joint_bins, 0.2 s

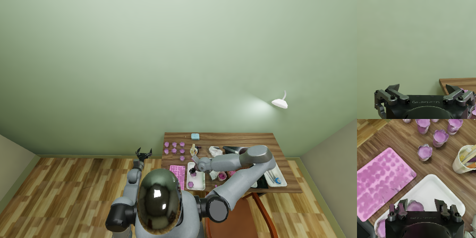R joints -136 -37 62 128 107 -23 29, 347 -179 95, 28 20 -94, 62 -79 2, 62. L joints 85 -77 -34 -115 -12 26 5, 543 228 168, 95 -14 -29, -15 -99 -1, 102. Camera -98 -64 1289, 65 -2 -76, -6 -100 -3

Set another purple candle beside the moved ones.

134 134 107 134 109 137 123 156 128 128 128 128 128 128 128 255
